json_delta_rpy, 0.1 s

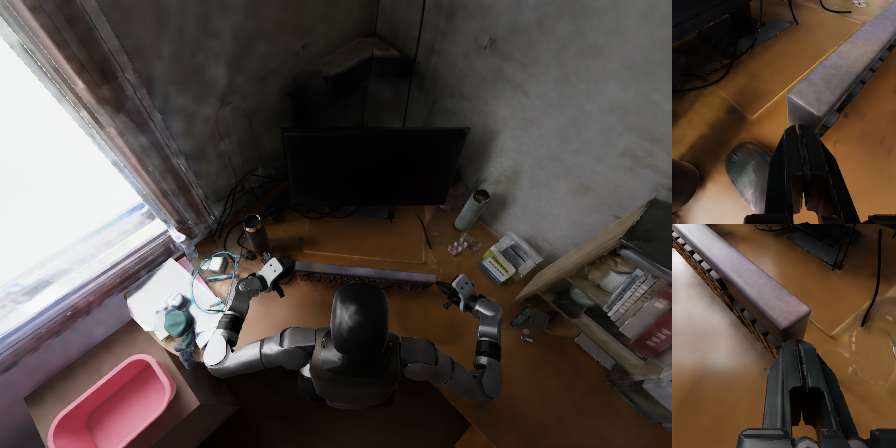R 240 -248 127, 59 65 -47, 75 -66 2, 0. L 246 203 129, 62 -63 -48, -74 -67 -6, 0. Camera -135 50 1164, 47 3 -88, 9 -100 2

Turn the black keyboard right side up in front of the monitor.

{"right": {"position": {"x": 5.4, "y": 0.1, "z": -1.0}, "rotation": {"roll": -1.1, "pitch": -1.3, "yaw": 1.0}}, "left": {"position": {"x": 6.1, "y": -0.3, "z": -0.5}, "rotation": {"roll": 1.2, "pitch": -1.4, "yaw": -1.0}}}
